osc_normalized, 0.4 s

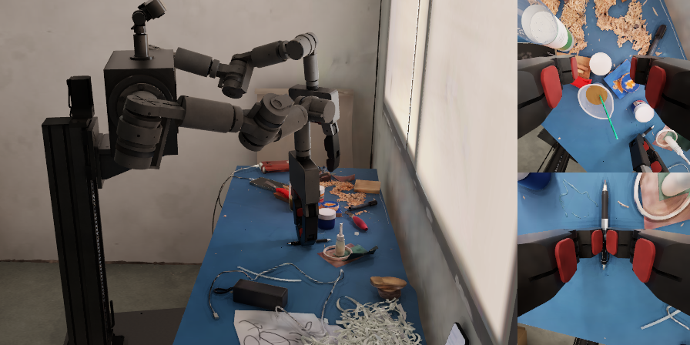R 477 -52 9, 7 4 -100, 7 -100 -3, 8. L 591 275 156, 13 9 -99, 66 -75 2, 106. Camera 76 -1767 884, 13 93 -34, 99 -14 0

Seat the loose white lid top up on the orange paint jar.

[-0.015, -0.007, 0.007, 0.004, -0.003, -0.064, 0.83, 0.000, 0.000, 0.000, 0.000, 0.000, 0.000, -0.99]
